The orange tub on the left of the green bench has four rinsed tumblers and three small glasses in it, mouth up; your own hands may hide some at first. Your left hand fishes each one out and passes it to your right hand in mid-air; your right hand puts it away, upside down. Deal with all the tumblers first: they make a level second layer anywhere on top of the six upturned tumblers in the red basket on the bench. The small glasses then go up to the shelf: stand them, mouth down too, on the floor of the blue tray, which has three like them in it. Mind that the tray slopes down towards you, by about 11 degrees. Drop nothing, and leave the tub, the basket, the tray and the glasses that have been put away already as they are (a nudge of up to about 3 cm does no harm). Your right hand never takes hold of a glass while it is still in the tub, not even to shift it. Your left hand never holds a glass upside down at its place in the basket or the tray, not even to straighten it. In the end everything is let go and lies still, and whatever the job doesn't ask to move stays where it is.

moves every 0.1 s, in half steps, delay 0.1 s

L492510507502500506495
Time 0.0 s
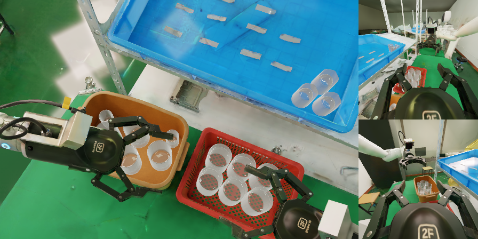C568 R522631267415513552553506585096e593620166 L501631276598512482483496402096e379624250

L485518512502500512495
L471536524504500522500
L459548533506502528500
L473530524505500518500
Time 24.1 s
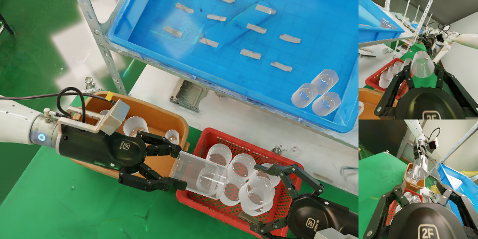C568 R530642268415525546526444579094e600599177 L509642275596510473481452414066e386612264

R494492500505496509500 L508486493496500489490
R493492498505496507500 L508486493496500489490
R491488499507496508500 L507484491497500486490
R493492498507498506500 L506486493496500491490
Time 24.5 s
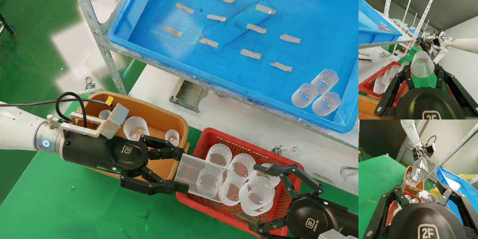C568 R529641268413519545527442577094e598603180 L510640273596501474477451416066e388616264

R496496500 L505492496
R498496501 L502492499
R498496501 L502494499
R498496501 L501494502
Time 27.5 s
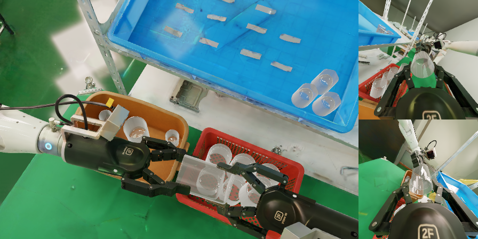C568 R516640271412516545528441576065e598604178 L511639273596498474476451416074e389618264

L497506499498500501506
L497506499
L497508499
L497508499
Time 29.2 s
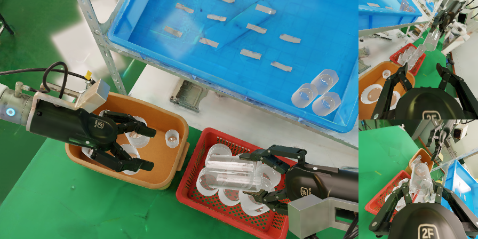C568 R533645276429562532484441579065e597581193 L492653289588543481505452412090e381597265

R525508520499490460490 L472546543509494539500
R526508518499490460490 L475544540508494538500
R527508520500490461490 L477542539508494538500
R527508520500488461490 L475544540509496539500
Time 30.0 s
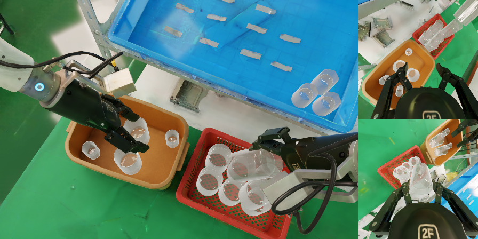C568 R543649283470593523446464576065e582557210 L482671305554584494535471411090e393579273

R530508523499490460490 L474544542509496539500
R530506523500488461490 L474546542508496538500
R530506523499490464490 L474544538507498536500
R525504520499494470490 L476536533505498530500
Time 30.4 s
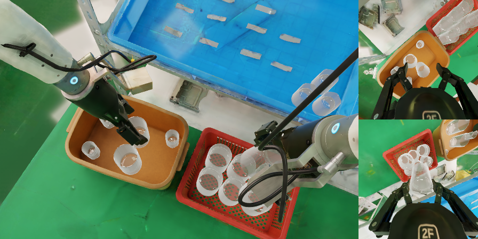C568 R549651286494598520433482572065e571550218 L478680313530595500544486411090e409573279

R519502516499494477490 L482530524505498524500
R515500511501496485490 L483522517502498516500
R513498510502498489490 L486518514502498512500
R513498510502498489490 L488518513502498510500
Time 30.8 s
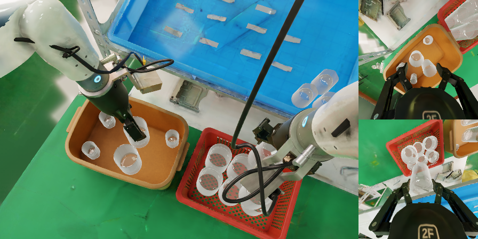C568 R552653288507598519429492570065e563548223 L475686317516599502546495411090e422572281

R509498512501498491490 L489518511501498508500
R508498510501498491490 L489516511501498508500
R512498508501498491490e482490505 L487516510503498507500
R509498507501498491490 L489514511503500507500
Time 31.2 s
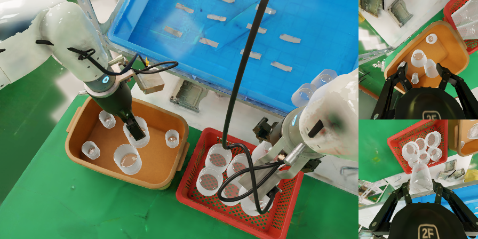C568 R553653289513597519427497569065e560547224 L474689318511599503547498412090e427573282

R506496510502498493490 L490514513501500508500
R505498507 L493510509500498506500
R507496506 L493506503
R505496507 L493502503
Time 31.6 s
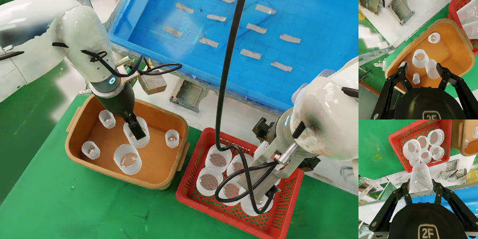C568 R553653289516597519426499568065e558546225 L474691319507600503548500412090e431574282

R505496507 L491500504
R505496507 L493500503
R505496507 L491500505
R504496505 L491502505
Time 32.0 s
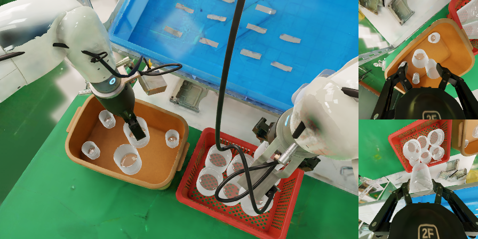C568 R554653289516597519427499568065e558546225 L474691319507600503548500412090e431574282

R504496505 L491502505
R504496505 L493500505
R505496507 L493500505
R505496507 L493502505e492506501
R504496505 L493502505e492506501
R504496505 L491502504
R504496505 L491500504
R505496507 L493500505
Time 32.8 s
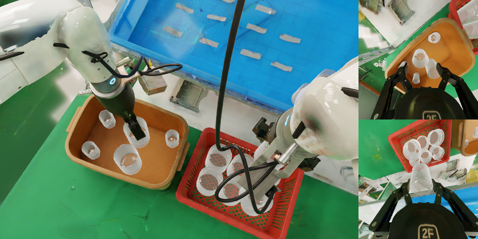C568 R554653289516597519427499568065e558546225 L473691319507600503548500412090e430575282

R505496507 L493500505
R504496505 L493500505
R504496505 L493500505
R504496505 L493500505
R505512507 L493508505
R505530507 L493516505
R506554504 L493528505
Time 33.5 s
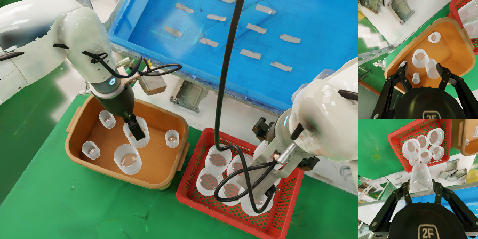C568 R553655290516597519427499568065e558547225 L473692319507600503548500412090e430576282

R506566504 L493536505
R505552502 L491530505
R506550504e518540512 L491532505
R507560508e520550514 L492540507
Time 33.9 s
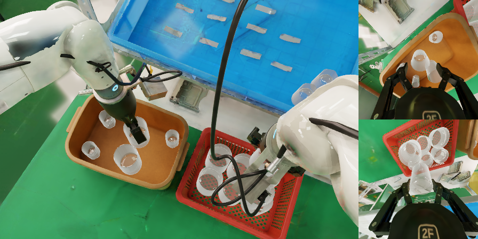C568 R554667290516597519427499568065e560553227 L474698319507600503548500412090e431579283

R505560502 L490540506
R502548506 L492534507
R505534507 L492524507
R503528503 L493518505
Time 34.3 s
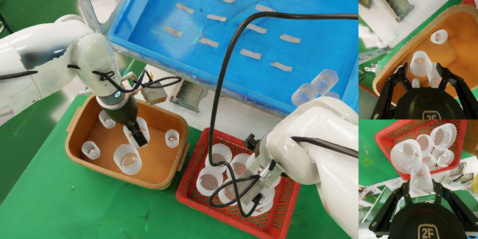C568 R554678290516597519427499568065e563560230 L473705319507600503548499412090e431583283

R504512505502500499522e508522503 L494510507503500501460
R503504503502500499522e507516502 L493506505503500501460
R504498505502500499519 L493502505501500502460
R503500501500500500506 L491500505501500502460
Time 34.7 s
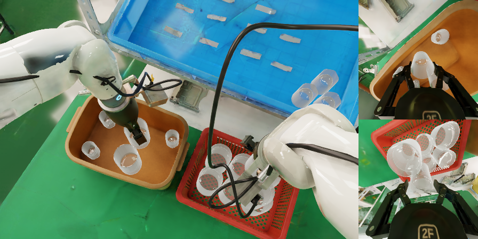C568 R554680290517597520427499568083e564563230 L473706319507600504548500412066e431584283

R503500503 L493500505501500502460e494508500
L493500505500500500460
L493500505
R500468500 L490478506
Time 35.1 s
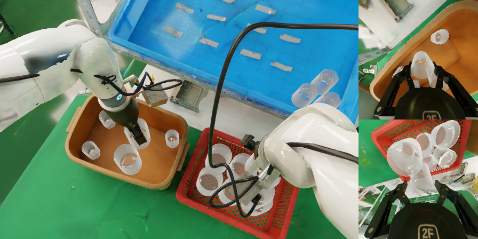C568 R554680291517597520427499568086e564563230 L474706319507600503547500412066e431585283

R499436498 L493456505
R493422492499506513500 L497428508
R488428479495514526500 L496412506
R489448476495518530500 L498412501501498497490
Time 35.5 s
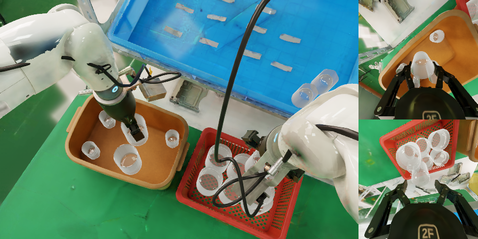C568 R553669288511598517428496569086e565558227 L473696319507600503547500412066e430580283

R484468476496516529500 L501422497500498496490
R490482480496512523500 L499440496499498496490
R488484481496512523509 L502444489496498489490
R485484478495514526509 L506438476492498484490
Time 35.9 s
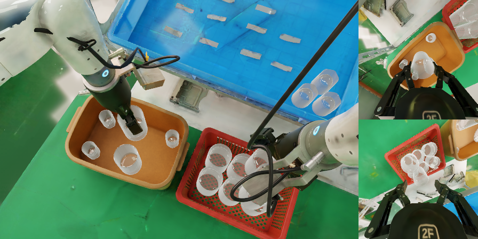C568 R550662284494599514437485576087e572558222 L474682317510599502548497412066e427572281

R490486480496512523507 L505446479492496484490
R486484480495514526500 L510452475490496480490
R480480476493518531500 L512448465488496475490
R477478475492520533500e522508481 L513448461487494471490e437490486
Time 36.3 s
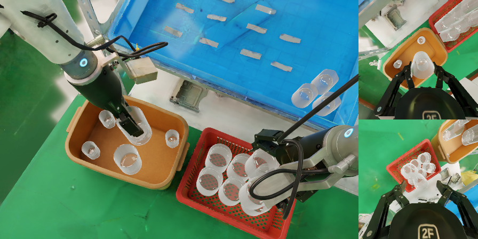C568 R546658279477597512448478583094e577560218 L477671311523597495548484414066e419569280

R473476476492520535500e521508481 L514454460485494472490e438494485
R474472478492520533500 L514462464485494473490
R472472477489520532500 L514464464487494473490
R467470476489520532500 L513468461487496471490
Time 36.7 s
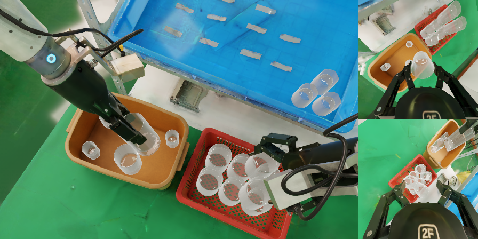C568 R541653274455589510466473590094e581563215 L480662302542589486545466418066e407569277

R466468479489522532500 L513470463485496472490
R467466481489522532500 L513470463483494472490
R465466481489522532500 L513470463485494472490
R467466483487522533500 L511470463485494472490
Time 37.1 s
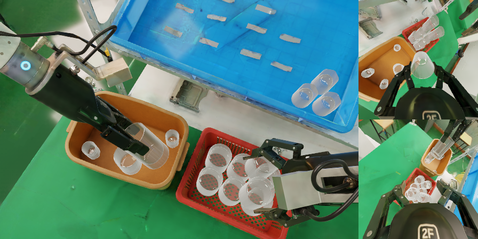C568 R533646270437577512487475596094e586567211 L484655293560577478538448423066e397576274

R469468482489520532500 L514470464485494472490e455526479
R469468482489520532500 L514468464485496472490e459526477
R471468481489520532500 L514470464485494472490
R474468482492520533500 L513470463485494472490
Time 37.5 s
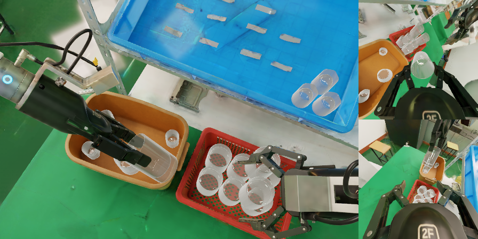C568 R526639266423562516506483598094e592572203 L487648285575560472528434430066e388582270

R476468483492520535500 L513470463485494472490
R483472483492518535500e524534450 L515468466485494472490
R485474482492516535500e519536454 L514468464485494472490
R488478481490516536500 L514468464485494472490
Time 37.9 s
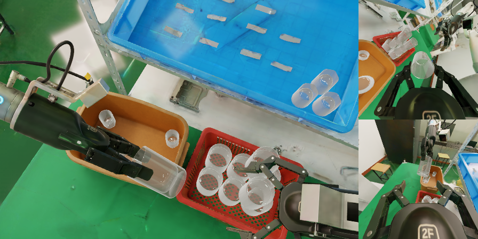C568 R521632262412542523522492597094e597580192 L491642277586541469515422439066e381590266

R492478479493514537500 L513468463485496472490
R494480479493514537500 L513468463485496472490
R495482476493514537500 L515468462483494472490
R497482475493512537500 L513468463483494472490
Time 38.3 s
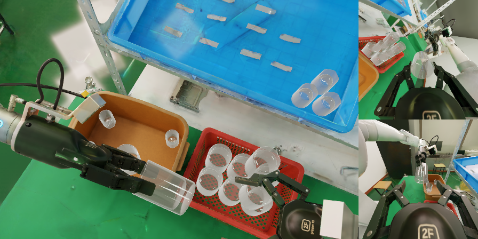C568 R519628258407518531532504595094e600590184 L494635269593519468499415447066e377598261

R499482475493510537500 L513468463483496472490
R501490485496506523500 L508480477490498485490
R500492489496506519500 L508482476490498487490
R498488488497508520500 L508478477492496484490
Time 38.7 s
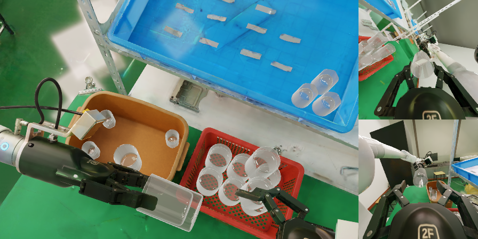C568 R518624254407499536535515592094e599598179 L496630262595501469486412455066e376604258

R496492484495506519500 L506484476490498487490
R498492490497506514500 L505484485494498490490
R498492490498506511500 L505486485496500489490
R499494492495504510500 L505488485496500491490
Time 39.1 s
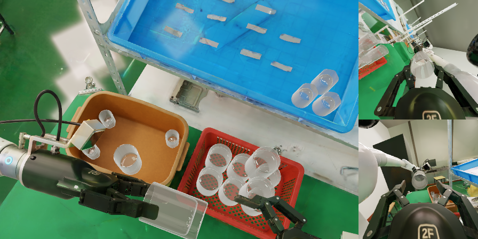C568 R517622251409489540537521591094e599603175 L498627258595491471479411459066e375607257

R497494493497504510500 L504488488495500493490
R495494491497504510500e498518477 L504488488495498493490
R497496493495504510500e497518475 L504490488497498493490
R497500493497504508500 L503492490496500495490
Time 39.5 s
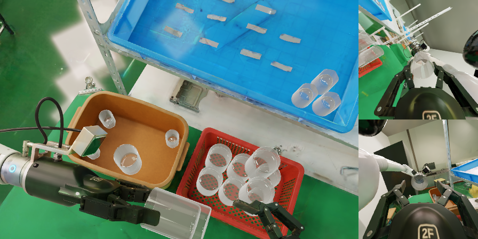C568 R516620250411483543538526589094e599605171 L498625256595485472475411461066e376609256

L502494495
L500496496
hold
hold
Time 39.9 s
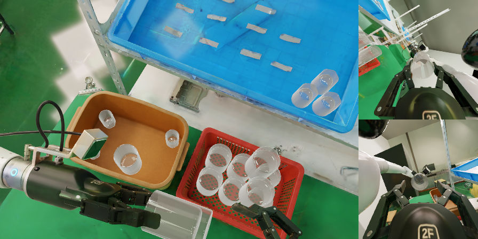C568 R516620249412481544538528588094e598606169 L499624255595483472473411463066e376610256

hold
R486504501
R470510501
R454512507
R446512515
R454508514
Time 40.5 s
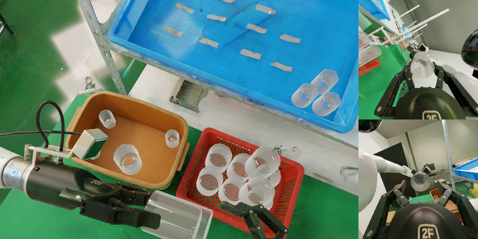C568 R509622250412481544539527588094e598607169 L499624255595483472473411463066e376610256

R466506511
R483502507501498502460
R494500500501498502460
R498500501500500500460
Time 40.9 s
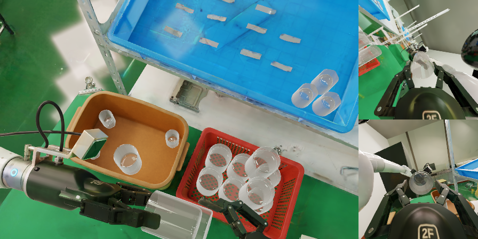C568 R504623252412480544538527588076e598608171 L499624255595483472473411463066e376610256

R498500501500500500460
R498500501500500500460
R500500500500500500460
R500502500500500500460
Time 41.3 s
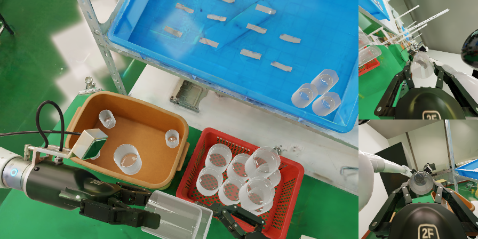C568 R504623252412480544538527588065e598608171 L499624255595483472473411463066e376610256

L500500500500500500521
L500500500500500500521
L500500500500500500519
R497498499 L501504502500500500506
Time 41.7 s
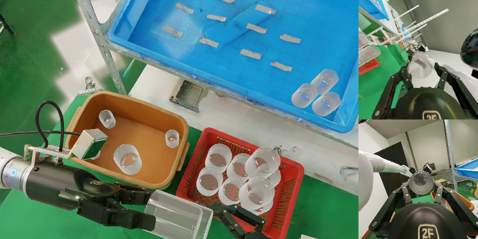C568 R504623252412481544538527588065e598608171 L499623255594483472473411463083e376610256

L501504502
L501504502
hold
R509496495 L484506508
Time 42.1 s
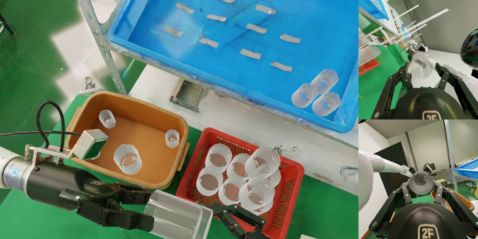C568 R504623252412481544538527588065e598608171 L499623254594482472472411463086e376611256

R522494489 L467506515
R530504501495500493490 L453516523502500506500
R531516514492502486490 L444524528504500511500
R525514516495504487490e507480484 L454522524504500511500
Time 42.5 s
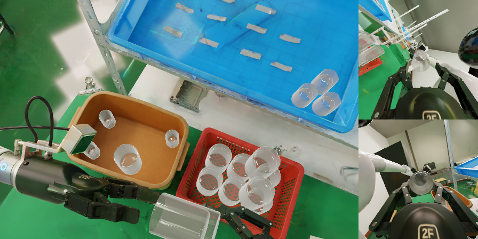C568 R508624252412484544538528588065e598606170 L492625258595485471474411462086e376610256

R522522524491504482490e506474483 L467532526506500521505
R522530534488504475490 L476548531509500533505
R526532544488506470490 L478554538513498540500e474452489
R523534543487506471490 L481554535513498540500e478454487
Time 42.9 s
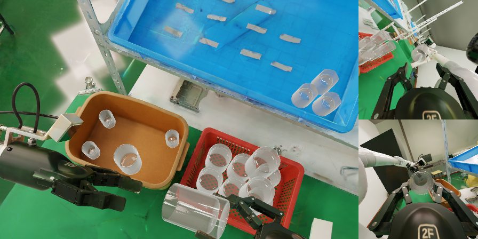C568 R512629257412501547545530584065e600600168 L486633263596503471490410458090e374604256

R525534542486504469490 L481552535515498539500
R526534544488504468490 L483552534513498540500
R526532544488504470490 L484550536513498540500
R525534542487504471490 L482550537513500538500
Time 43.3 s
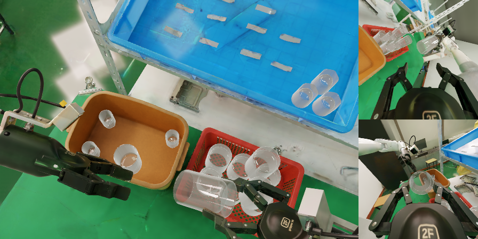C568 R516637266416524548553529579065e601591169 L483644270591532473516414451090e371595255

R523532543488502470490 L480550538515500537500
R521532543488502470490 L483548534513500538500
R521534543487502471490 L484548536513500540500
R523534543488502470490 L484548536513502540500
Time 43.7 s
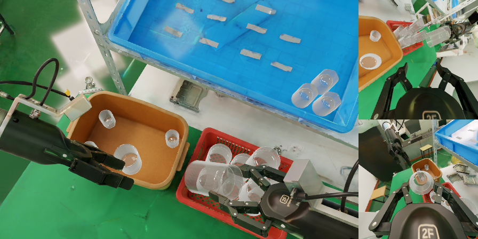C568 R521644274424546546561526575065e601583177 L479654277578558476538426445090e373589258

R524532544488504470490 L484548536513502538500
R524532544488504470490 L484548536513502538500
R520530541488504470490 L484548536513502538500
R521532543488506468490 L486546536515502537500
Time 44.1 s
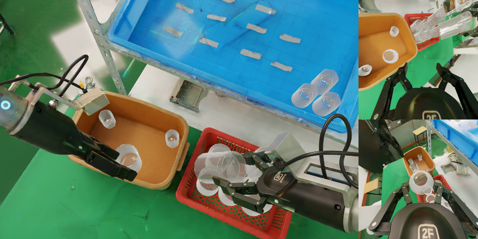C568 R525652281436565541568521571065e597572188 L476664283559579481557443440090e381582265

R519528544490506468490 L483548534515502539500
R519528542490504469490e456456569 L483548534513502540500
R520528541488504470490e448462572 L483548534513502538500
R520530541488506470490 L483548534513502538500
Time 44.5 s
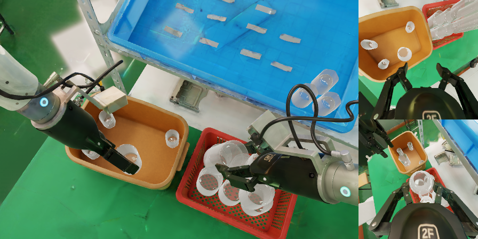C568 R528659289454581536574513565065e589562202 L472674290534593489569466436090e395574273

R515526537490506474490 L484546532511502534500
R515522533491504478490 L489540528511502528500
R513516527493502481490 L489534521509500522500
R507508519498502488490 L493520516506502515500
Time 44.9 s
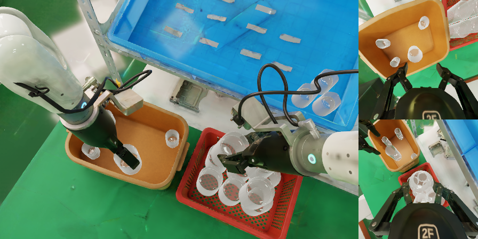C568 R531665295470590530578505562065e577556215 L469683295513599495574488434090e410570278

R506504515500502494490 L496518512504500509500
R510502515500502494490 L494520511502498510500
R508502514500502494490 L495518508502500510500e529496504
R505504509498502494490 L495514508503500507500
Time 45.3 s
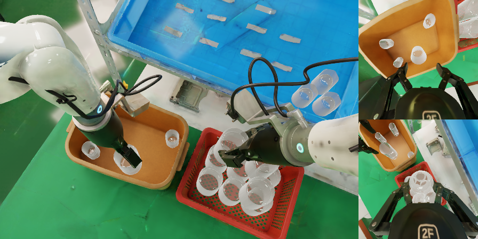C568 R532667297475592529579502561065e572555220 L468687298505600497575495434090e418570280

R507502512 L497512508502500506500
R507502512499502496490e492512512 L497514510502500506500
R504504509499502496490 L497516508502500506500
R502502510 L497510508502498506500
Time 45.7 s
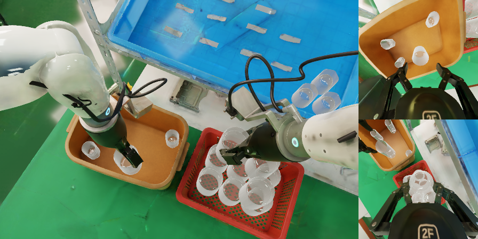C568 R533668298478594528580501560065e570556222 L468690299500600499574499433090e422570281

R503500507 L498504507
R502498506
R502498506 L496502501
R502498506
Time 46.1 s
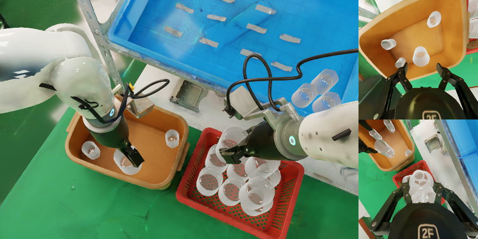C568 R533668299479594527580500560065e569556223 L468691299499600499575501434090e424571281

R502498506
R502496506
R502496506
R501498504
R501498504
R501498504
R500498504
R500498504
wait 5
R500510500 L500512500
R502522499 L500522500
R502538495 L498540501
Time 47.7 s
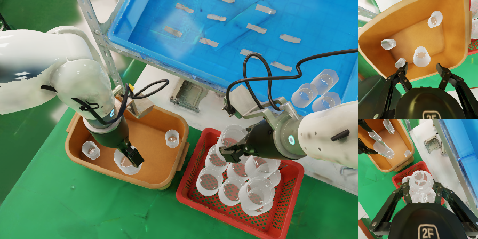C568 R533669300479594528580500560065e570557223 L467693299498600500575501434090e424572281

R507544495 L498552501
R505540496 L497552499
R505536496 L500546500
R503528497 L501534502
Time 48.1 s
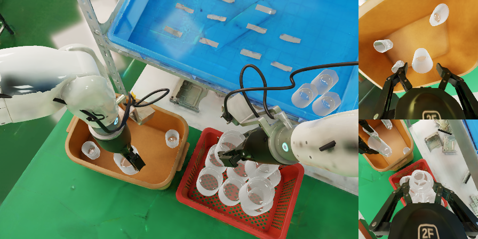C568 R533677299479594528580500560065e571561224 L467702299498600499575501434090e425577282

R505522496e510524503 L501524502
R504510499499500498521e507520502 L501510502502500499460
R503504497499500498522 L501504502500500500460
R501502497500500500519 L501500502500500500460
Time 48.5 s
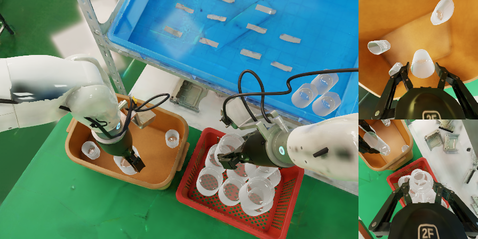C568 R533680299480594528580499560073e572564225 L467707299498600500575501434073e425580283

R502504495498500501506 L498498501500500500460
R505504496 L500498500500500500460
R502504495 L500498500500500500460
R500504496
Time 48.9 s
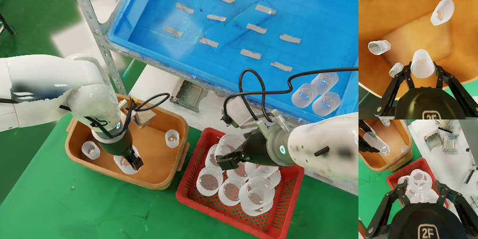C568 R534680300480594528580499560086e572564225 L467707300498600500575501434066e425580283

R500492496 L500484500
R500482494 L500468500
R499462498 L501440502
R501448497 L501420502e486464492
